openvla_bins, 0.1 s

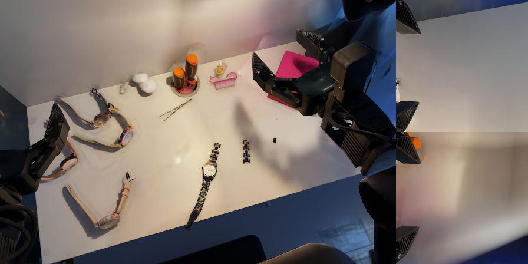R 144 -169 599, -43 -72 54, 88 -47 9, 91. L -294 -47 546, -6 -80 60, 100 -5 4, 95. Camera 698, 0 -34 -94

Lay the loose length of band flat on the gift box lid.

127 139 136 129 133 118 177 133 134 129 125 131 137 209
